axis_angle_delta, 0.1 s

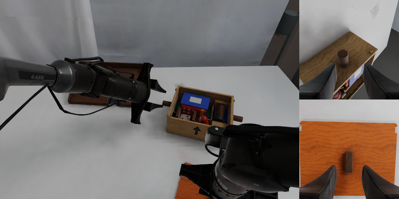R 204 -147 59, 25 -9 -96, -32 -95 1, 32. L 459 -29 87, 42 -67 -61, 67 -22 71, 36. Camera 16 -10 485, 74 1 -67, 1 -100 -1

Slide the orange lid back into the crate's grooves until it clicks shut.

right position: 0.6 -0.3 -1.7; rotation: -0.58 0.05 -0.81 0.5; gripper: 3.2
left position: 0.0 0.0 0.0; gripper: 3.6
